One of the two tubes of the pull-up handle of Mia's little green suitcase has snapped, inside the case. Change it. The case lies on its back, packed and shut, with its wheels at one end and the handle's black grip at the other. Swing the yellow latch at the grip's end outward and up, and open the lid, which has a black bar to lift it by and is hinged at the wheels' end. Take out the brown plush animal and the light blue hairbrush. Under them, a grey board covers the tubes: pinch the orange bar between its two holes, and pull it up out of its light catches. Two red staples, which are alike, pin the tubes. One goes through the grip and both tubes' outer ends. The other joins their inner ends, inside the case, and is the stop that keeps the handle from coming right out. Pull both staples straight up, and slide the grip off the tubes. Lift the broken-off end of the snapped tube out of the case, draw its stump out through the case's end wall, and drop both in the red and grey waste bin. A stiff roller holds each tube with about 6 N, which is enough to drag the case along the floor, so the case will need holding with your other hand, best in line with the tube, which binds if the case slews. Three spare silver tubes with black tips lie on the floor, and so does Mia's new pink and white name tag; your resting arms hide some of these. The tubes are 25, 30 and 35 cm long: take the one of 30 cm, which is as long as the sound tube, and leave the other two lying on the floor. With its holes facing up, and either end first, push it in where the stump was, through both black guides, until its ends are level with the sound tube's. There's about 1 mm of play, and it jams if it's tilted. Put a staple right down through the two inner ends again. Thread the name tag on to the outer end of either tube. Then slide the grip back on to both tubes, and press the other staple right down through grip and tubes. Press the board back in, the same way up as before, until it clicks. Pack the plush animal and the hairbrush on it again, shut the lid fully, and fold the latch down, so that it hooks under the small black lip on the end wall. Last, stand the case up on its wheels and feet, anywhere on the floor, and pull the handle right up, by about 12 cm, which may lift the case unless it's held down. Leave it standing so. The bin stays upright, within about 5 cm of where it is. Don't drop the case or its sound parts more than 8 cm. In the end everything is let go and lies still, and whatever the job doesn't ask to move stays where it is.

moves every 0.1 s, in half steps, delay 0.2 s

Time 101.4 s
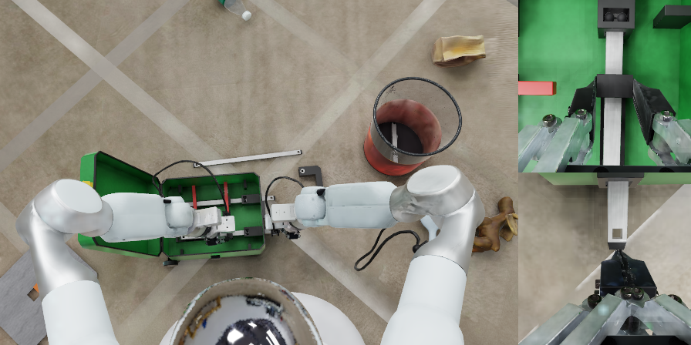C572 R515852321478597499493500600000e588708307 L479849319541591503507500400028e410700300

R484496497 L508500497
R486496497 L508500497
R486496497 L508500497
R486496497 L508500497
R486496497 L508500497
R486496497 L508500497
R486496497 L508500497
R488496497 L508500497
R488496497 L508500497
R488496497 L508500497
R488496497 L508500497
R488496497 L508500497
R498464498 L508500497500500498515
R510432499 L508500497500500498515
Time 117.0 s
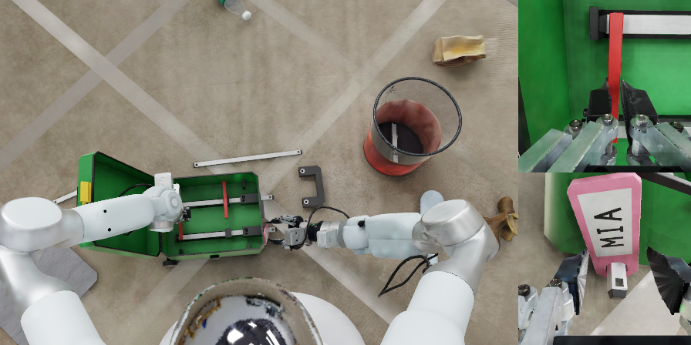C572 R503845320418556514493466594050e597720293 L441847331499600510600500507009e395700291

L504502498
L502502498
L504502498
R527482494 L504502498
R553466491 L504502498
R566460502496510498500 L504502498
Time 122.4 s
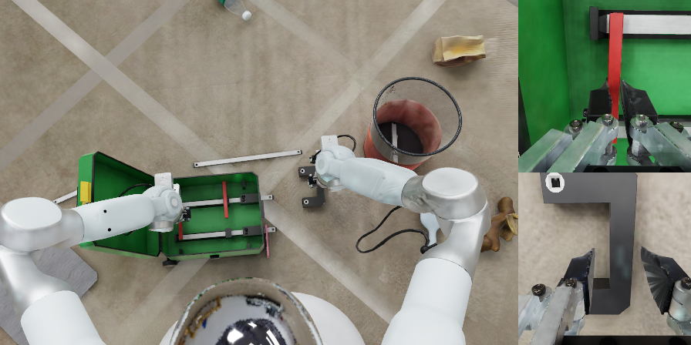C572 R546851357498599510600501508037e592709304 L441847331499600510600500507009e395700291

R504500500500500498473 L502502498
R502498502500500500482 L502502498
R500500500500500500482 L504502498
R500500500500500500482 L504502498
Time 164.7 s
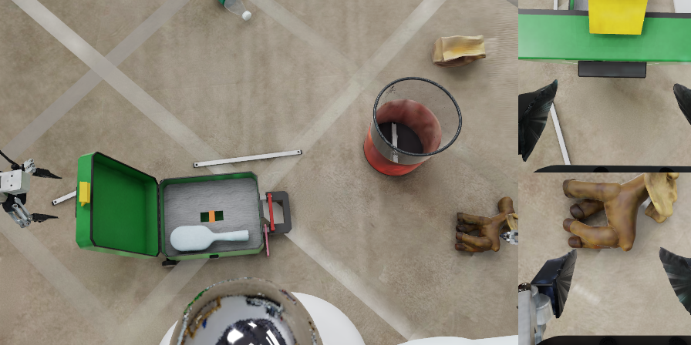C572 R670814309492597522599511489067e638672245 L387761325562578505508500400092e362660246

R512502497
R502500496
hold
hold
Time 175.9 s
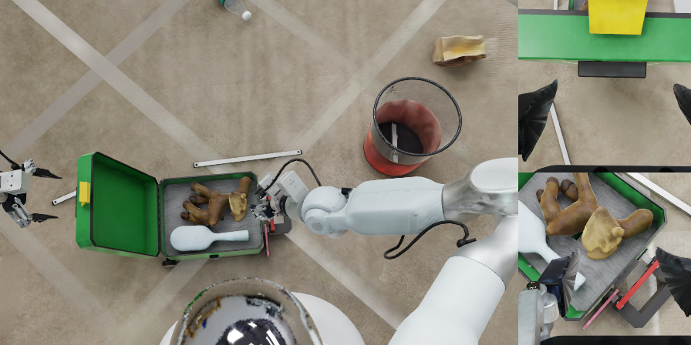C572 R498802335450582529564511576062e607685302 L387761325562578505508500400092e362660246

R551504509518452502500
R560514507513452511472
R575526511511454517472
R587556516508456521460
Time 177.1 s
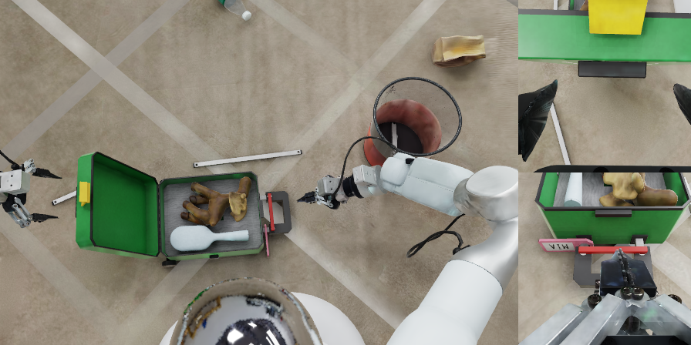C572 R524816335421560493491500600000e607693300 L387761325562578505508500400092e362660246

hold
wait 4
L512516501
L522534502
L530544497
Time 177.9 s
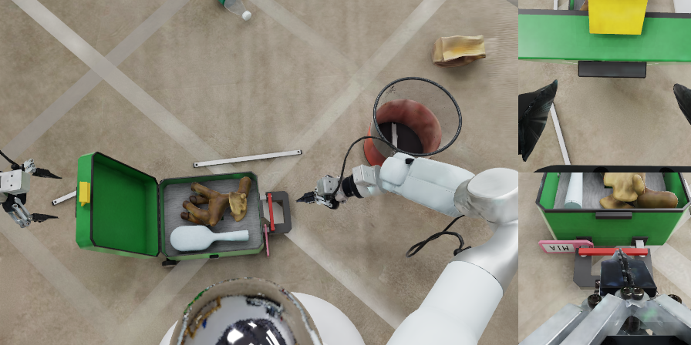C572 R524816335420560493491500600000e608693299 L387762325562578505508500400092e362660246

L531544495
L530540497
L528538496
L516524497500502500460
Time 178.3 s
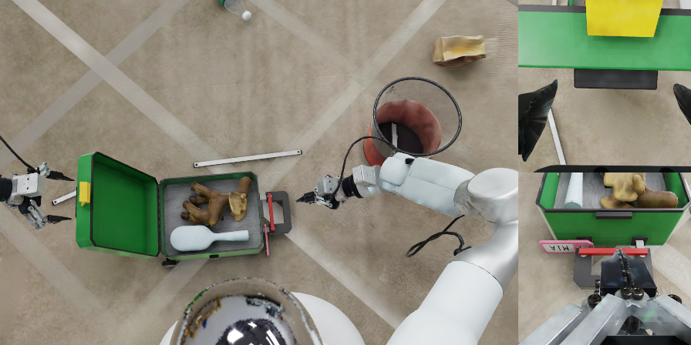C572 R524816335420560493491500600000e608693299 L393769326562578505509500400092e363661248

L506510497500502500460
L500502500500500502460
L500500500500500500460
L500500500500500500460
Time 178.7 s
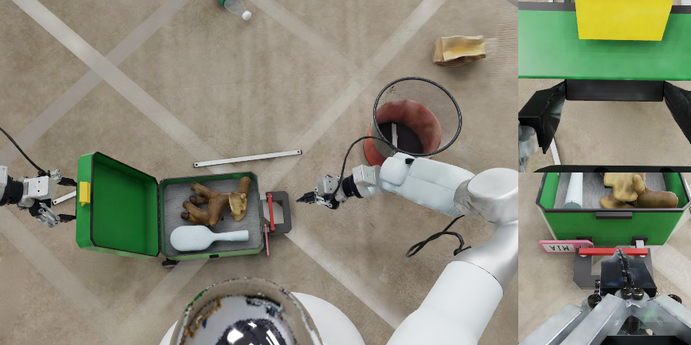C572 R524816335420560493491500600000e608693299 L395773325562578505508500400076e363662250

L500500500500500500460
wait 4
L526488502500500496490
L550476502501500494490
L572468504501500490490
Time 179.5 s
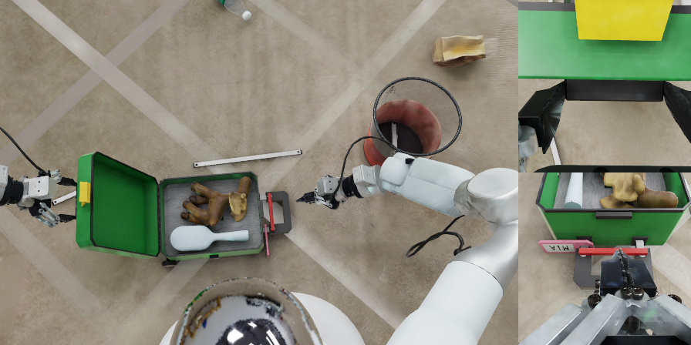C572 R524816335420560493491500600000e608693299 L396773325562578505508500400076e363662250

L580466505501502488490
L592468506501502486490
L600470505501502486490
L614474506501502484490
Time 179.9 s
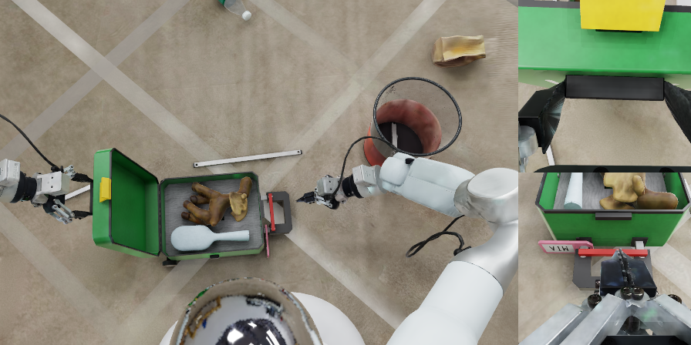C572 R524816335420560493491500600000e608693299 L407768327566575506509500400076e363661249

L620478506502502482490
L628490505502502482490
L630498505502502482490
L630510505502502482490
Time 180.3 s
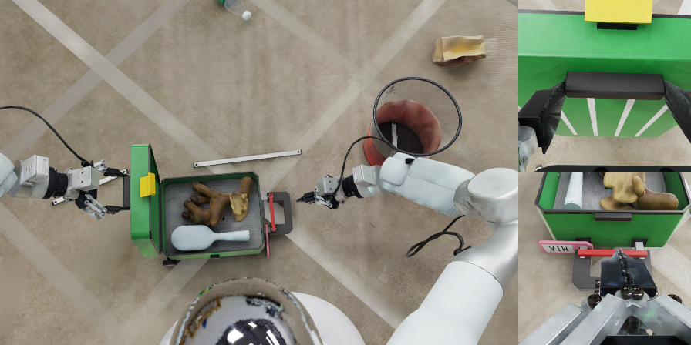C572 R524816335420560493491500600000e608693299 L429763329573568506509500400076e364660252

L628520507502502480490
L624534507500500482490
L618544506499500484490
L610556508501500492490
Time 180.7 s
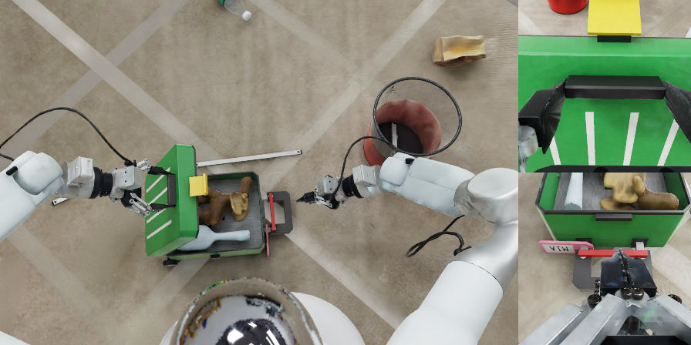C572 R524816335420560493491500600000e608693299 L454766330581558507508500400076e368663263

L606566507
L596578506499500514490
L588586506496500528490
L578594505497500540490
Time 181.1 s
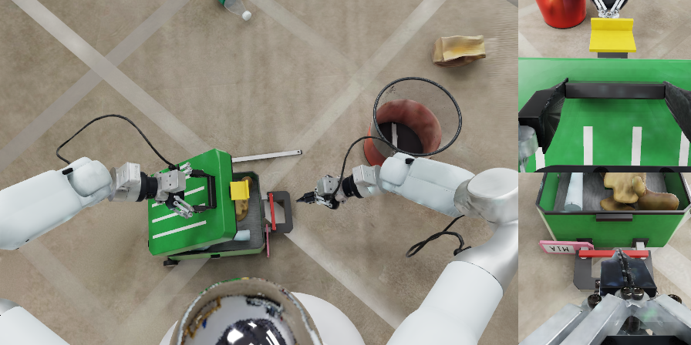C572 R524816335420560493491500600000e608693299 L476779332583556507508500400076e378670279

L570602504496500548490
L554594503496500544490
L542584502497502538490
L530564501498502528490
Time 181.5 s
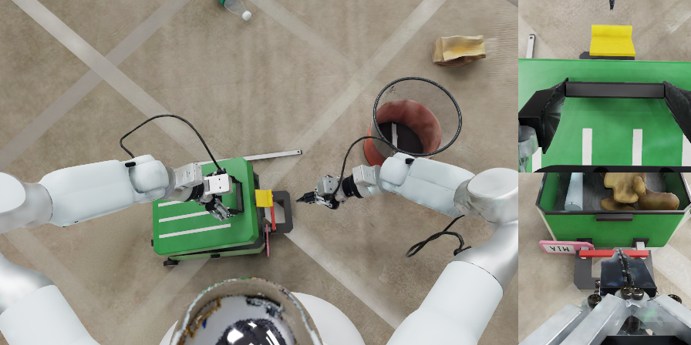C572 R524816335420560493491500600000e608693299 L491798333563578505508500400076e394672295

L522550500498500520490
L518542502499500516490
L518542502499500516490
L514530501499500512490
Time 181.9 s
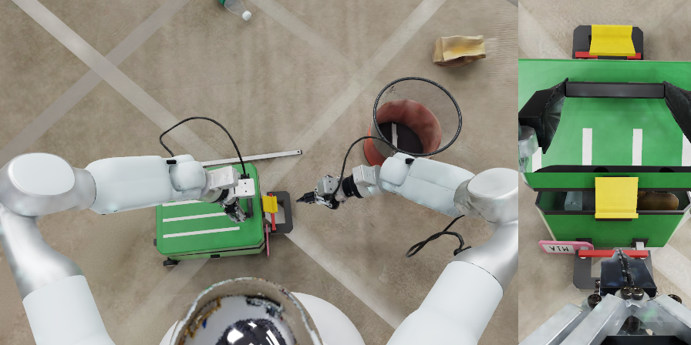C572 R524816335420560493491500600000e608693299 L496811334546589504508500400076e408675304

L510518501499500506490
L510512501500500504490e502522500
L510512501e500524498
L508506501
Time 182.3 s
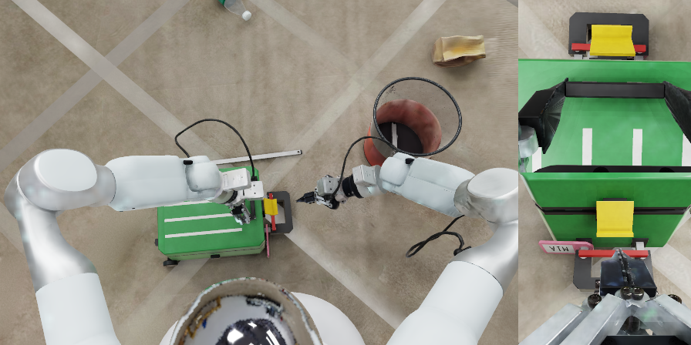C572 R524816335420560493491500600000e608693299 L497817334539592503508500400076e414678307

L506502501
L506502501
L506502501
L506502501
L506502501
L506502501
L506502501
L506502501
L506502501
L506502501
L506502501
L506502501
R478520500 L506502501
R454540498 L506502501
R432552492 L506502501
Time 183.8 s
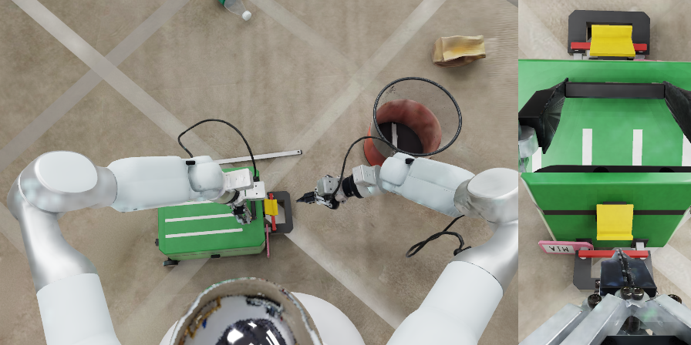C572 R523817335421560493491500600000e607694299 L498818334538593503508500400076e414680306

R432552492500502500500e463554505 L506502501
R450540496e478544498 L506502501
R466524497 L506502501
R476516504 L506502501
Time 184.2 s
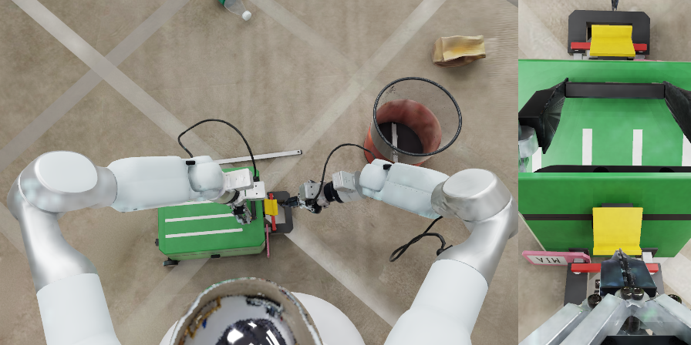C572 R512826334421561493491500600000e600702302 L498818334538593503508500400076e414680306

R478514502 L506502501
R478514500 L506502501
R480514500 L506502501
R482510500e497520492 L506502501
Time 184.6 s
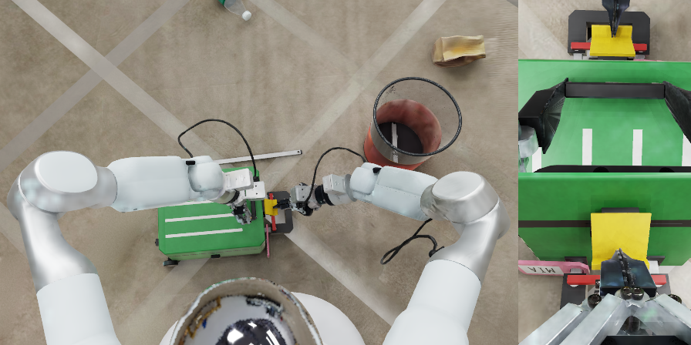C572 R507830334421561493492500600000e597706302 L498818334538593503508500400076e414680306

R482508500e501520490 L506502501
R484506499 L506502501
R484506499 L506502501
R488504499 L506502501
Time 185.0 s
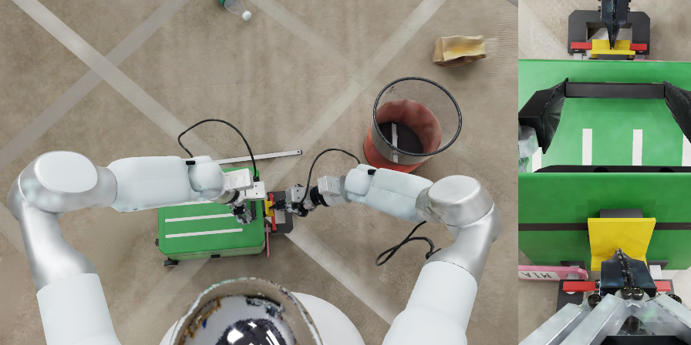C572 R505832334421561494492500600000e596709301 L498818334538593503508500400076e414680306

R492502499 L506502501
R518482502 L506502501
R542464502 L506502501
R556456507 L506502501
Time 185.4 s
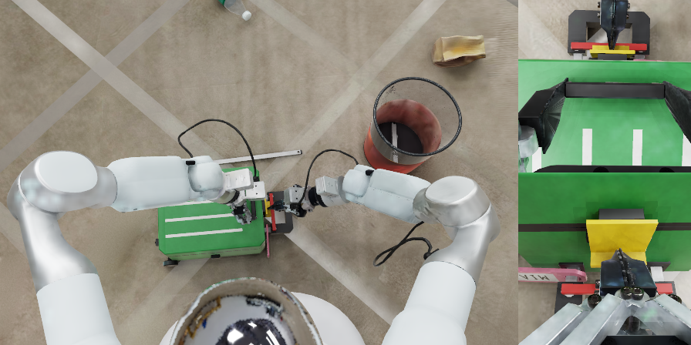C572 R504832333421561493492500600000e596710301 L498818334538593503508500400076e414680306

R552458507 L506502501
R524474500e527486484 L506502501
R506490501e513500489 L506502501
R492496497 L506502501
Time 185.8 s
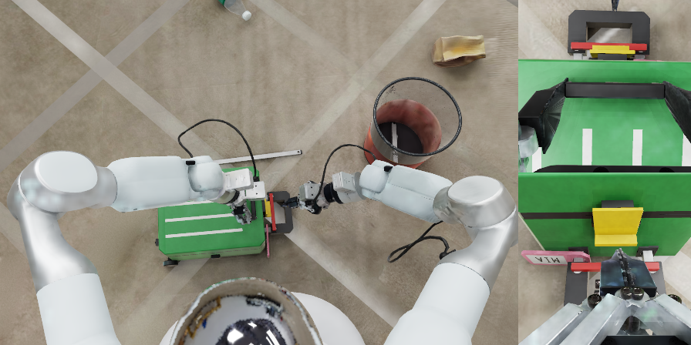C572 R514826334421561494492500600000e603704299 L498818334538593503508500400076e414680306

R496498498 L506502501
L506502501
L506502501
L506502501
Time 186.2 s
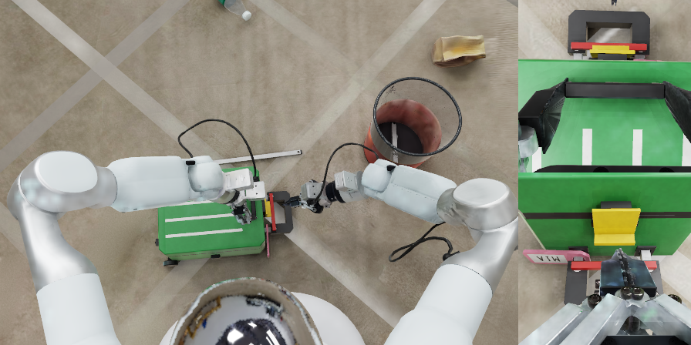C572 R514825334421560494492500600000e605703297 L498818334538593503508500400076e414680306

L506502501
L506502501
L506502501
L506502501
L506502501
L506502501
R518482498 L490502499
R539466495 L472502498
R574436498 L460502497
R593414494 L454504498
R607402495 L472504500500500504515
R605400493502500502500e573438426 L488502501500500502515
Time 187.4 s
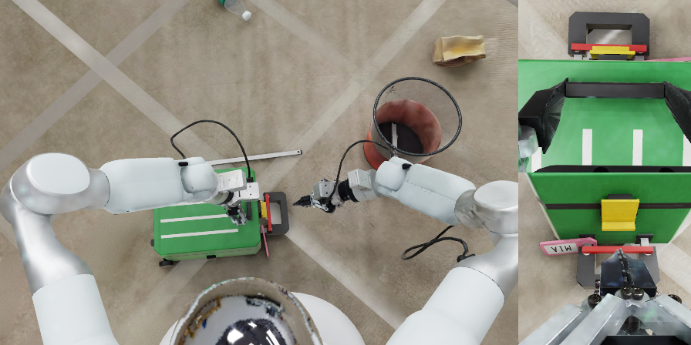C572 R524816333421561493492501600000e612697293 L494818333539592503508500400076e411679305

R605398493e565446419 L492502499500500502514e492506495
R605398497 L498500500500500500506
R590408500502500502500 L502468498
R578420499 L504434498
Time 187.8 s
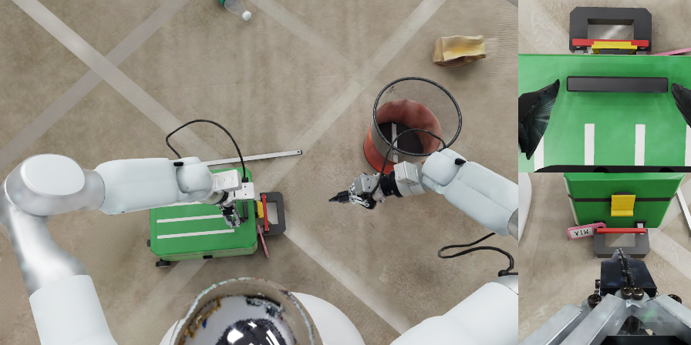C572 R546797331421560493491501600000e626685279 L491818334538593504508501400090e409678304

R552448503 L518432506498484498493
R532468505 L530454503496468498493
R512486503 L531482495492458497484
R506494505 L529496494492452497487
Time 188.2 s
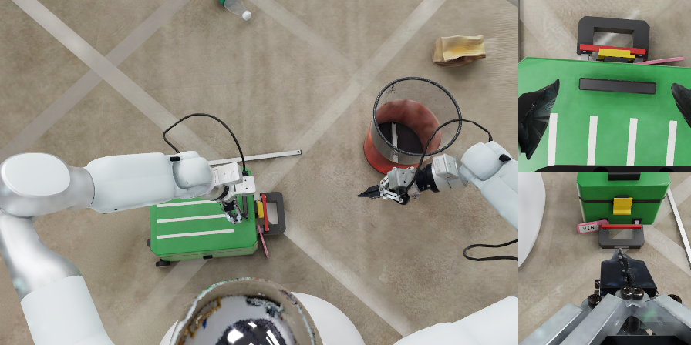C572 R560783330420560493491501600000e632678269 L492808335537593506516500401087e406674303

L525506494492450499481e506524503
L531506495492452497487e515518507
L532508499494452497482
Re503508492 L530512499494450499487
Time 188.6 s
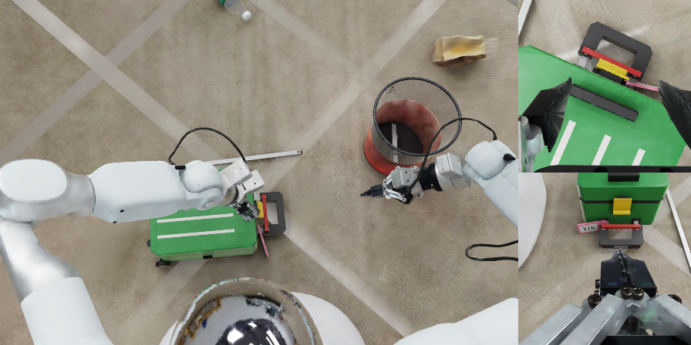C572 R561782330420560493491500600000e632678268 L497807335535593514550494413068e405679302

Re503508492 L536512497492450497481
L538510499492450497487e529538509
R502502496 L534510501494450497483e532538507
R502502496 L532510503494450497489
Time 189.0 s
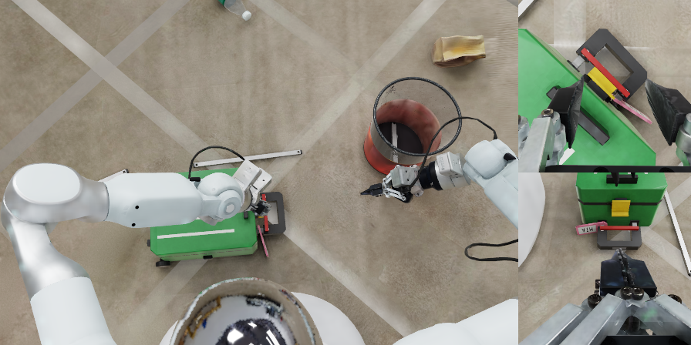C572 R560782331420559493491500600000e633679268 L503809335528594521577490437048e408687303

L530514501492450497493
L532512503494450499500
L532512505494450499500
L532512503492450497500
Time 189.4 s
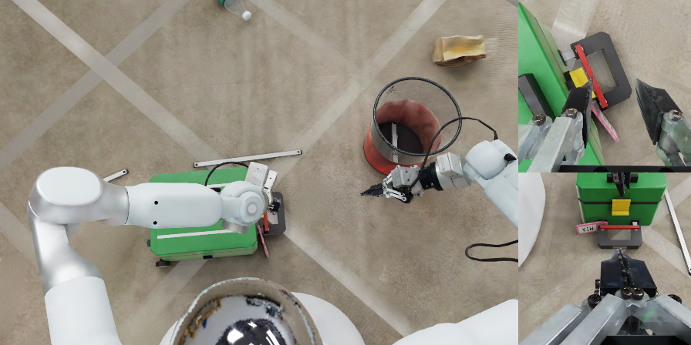C572 R561782330420559493491500600000e633679267 L509811335521594526594488470035e415695304

L522510504494462497500e525550490
L516506503498474500500e517542489
L510506503498480500500
L510504501498486498500
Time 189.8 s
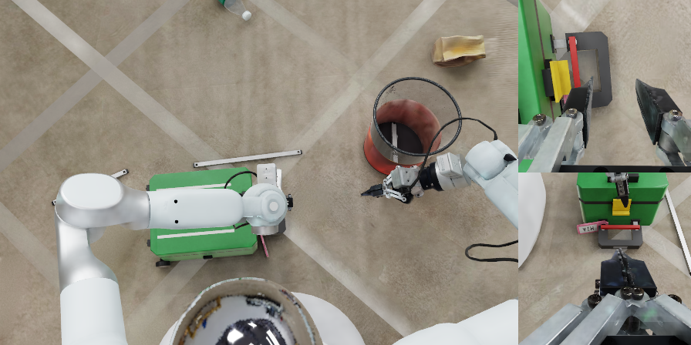C572 R561782330420559493491500600000e633679267 L514813336513595527599486499035e421704303

L502504502498492500500
hold
hold
hold
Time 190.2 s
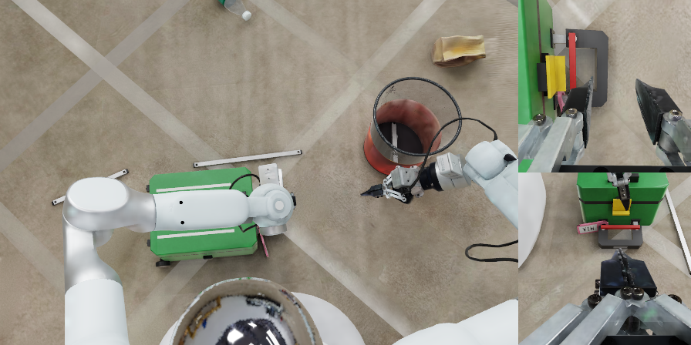C572 R561782330420559493491500600000e633679267 L515814336511596527599486507035e423707302

hold
L504532500
L506562501
L502602498
L502624502
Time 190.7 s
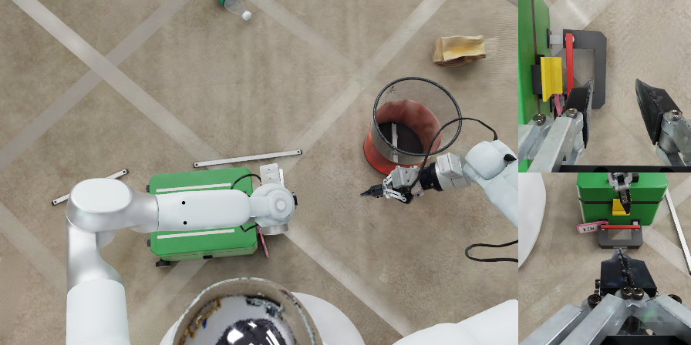C572 R561782330420559493491500600000e633679267 L516817336512596527599486508035e425710302

L498618500e535572465
L496598504e529564464
L498570504
L498552504
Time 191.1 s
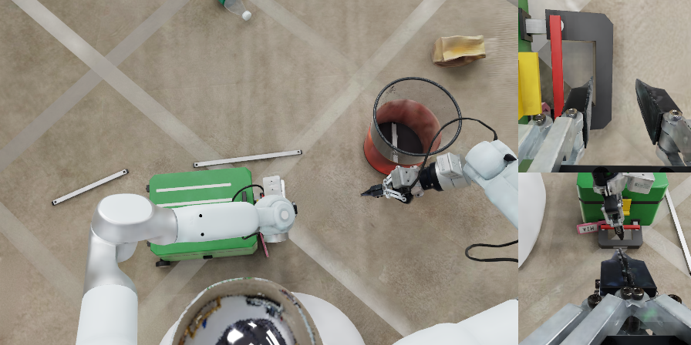C572 R561782330420559493491500600000e633679267 L517839335511596527599486507035e432721297

L498544504
L496544502
L496526502500500500466e504524482
L496510502502500500466e495516486
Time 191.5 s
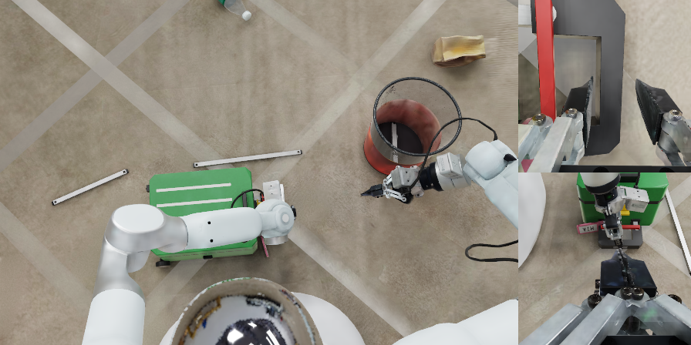C572 R561782330420559493491500600000e633679267 L518849336511596527599486508035e436727294

L498502502500498500475
L500500500500500500479
L500500500500500500479
L500500500500500500479
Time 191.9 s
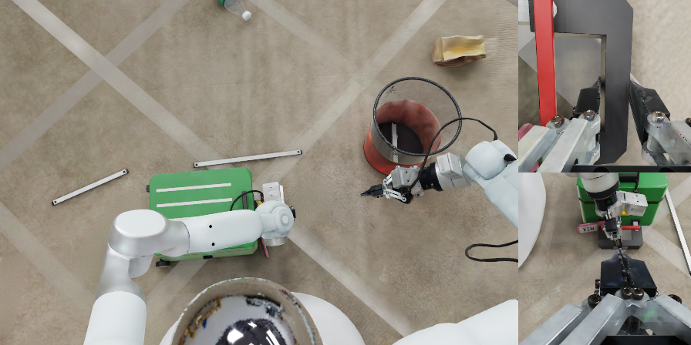C572 R561782330420559493491500600000e633679267 L517851336511596527599486508022e436729292

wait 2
L500474500501500494490
L500448500501500488490
L500422504502500480480
L502406504504500474481
Re503510494 L503382506505500466481e391466484
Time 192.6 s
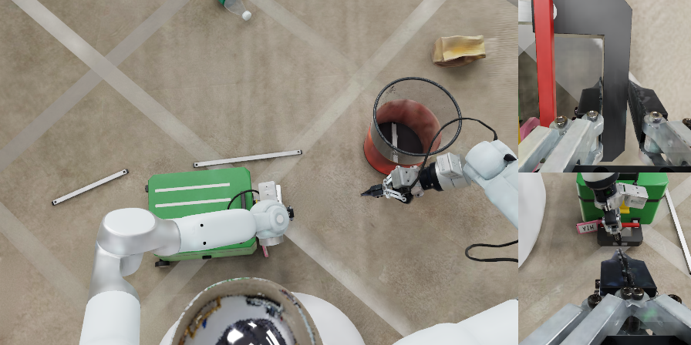C572 R561782330420559493491500600000e633679267 L516846335516595527598482508020e429727292

Re503510492 L504368502505502462481e386462476
L500354504506502458490
L500348502506502456490
L494348501506502454490
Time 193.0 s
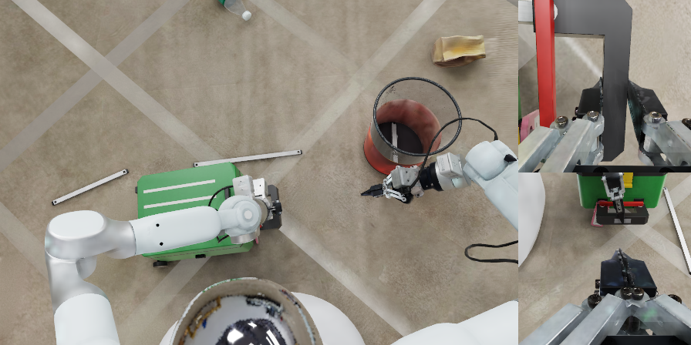C572 R561782330420560493491500600000e633680266 L512826335534589529592462508020e408720288

L488352499506502454490
L478360500506502456490
L472366500506502456490
L466374499506500456490
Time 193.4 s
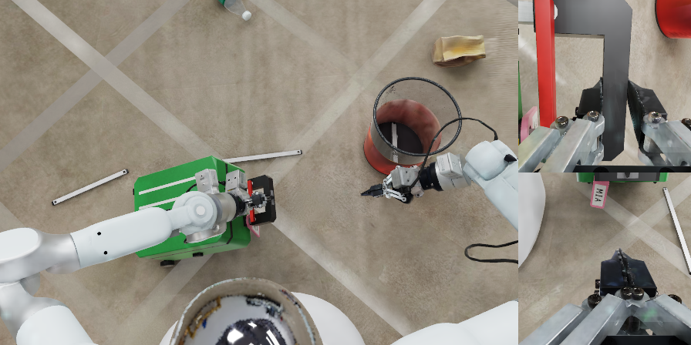C572 R561782330420559493491500600000e633680266 L507800335559575530577437507019e386710276

L460380500508500457490
R476496502500500502500 L456394498506500458490
R452490502 L454406498505500460490
R413480502501500506500 L454420500505500464490
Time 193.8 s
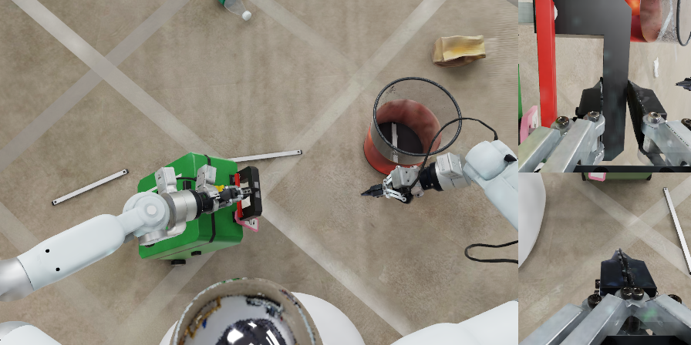C572 R560782330420559493492500600000e633680266 L497779334577555532556418505019e372701261

R389470504501500506500 L454432500505500466490
R377466503499498506500 L454444502505500468490
R375464503501496506500 L456450502505500470490
R377466505501498506500 L458458502504500472490e493486487
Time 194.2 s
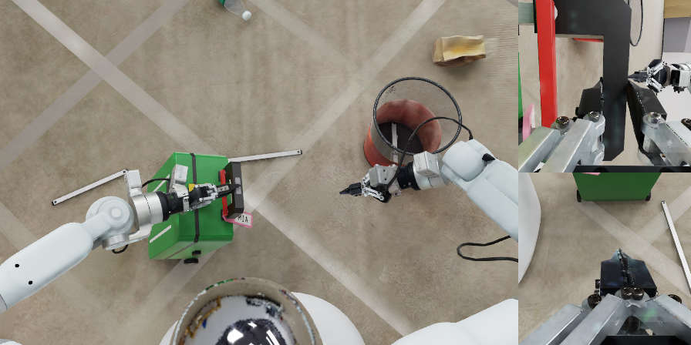C572 R544779331419558494493500600000e632680269 L487766333588535533535407504019e366697251

R377466503501498506500 L460462502504498474490e495488493
R377466503499498508500 L464468503504500478490
R377466501499498508500 L466472503504500478490
R377468503 L470476503504500480490
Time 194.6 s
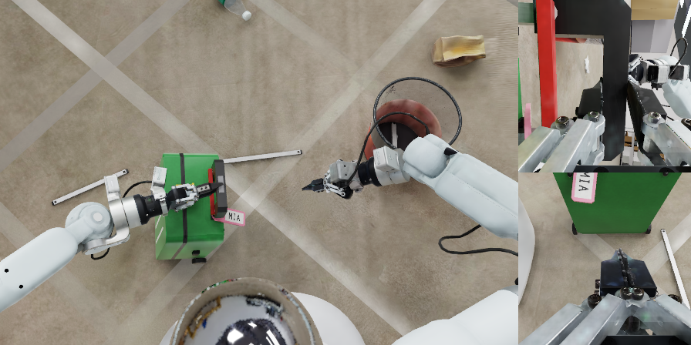C572 R521773332417555493492500600000e628682276 L478761332592518533519402502019e365695247

R377468503501498506500 L472480504502500482490
R391468503501498506500 L476482504501500484490
R411476502 L480484502503498484490
R438482503500500504500 L488486503503500488490e503496514
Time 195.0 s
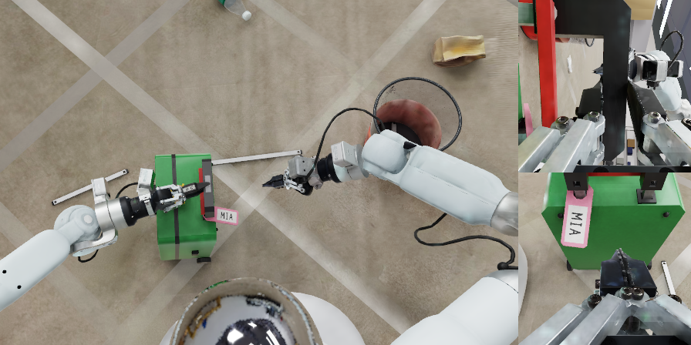C572 R497768333415552493492500600000e622685285 L472758332594508533507400502019e365695247

R458486502 L494488503503500490490e503492516
R482494502 L498488504
R492498501 L500490504
L502490502
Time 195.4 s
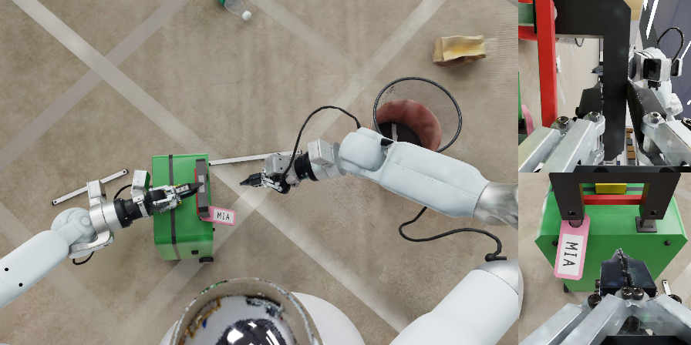C572 R486765333414550492491500600000e618686291 L469758332594501533501400501019e365696248

L502490502
L502490504
L502490502
L502490502
L502490504
L502490504
L502490502
L502490502
L502490504
L502490504
R490500497 L492490503
R480502496 L482490502
R475502492 L476490502
R475502490 L476490502
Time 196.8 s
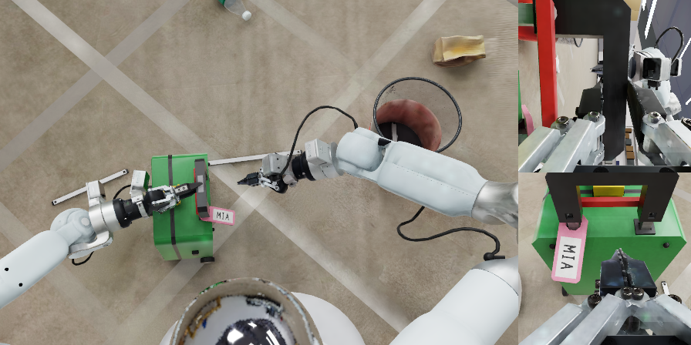C572 R484765333414550493492500600000e617686292 L468758332594501534500400501019e365695248

R475502490 L476490502
R475502490 L476490502e497482506
R484502495 L486492503e497484508
R494500497 L496492504
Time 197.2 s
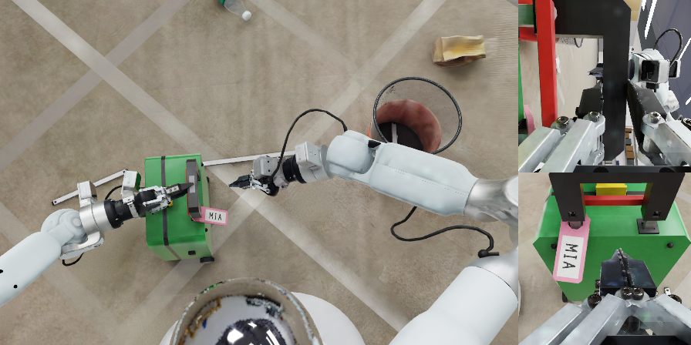C572 R479765332414550493492500600000e615687294 L463757332594501534500400501019e365694247

L502492504
L502492504
L502492504
L502492504
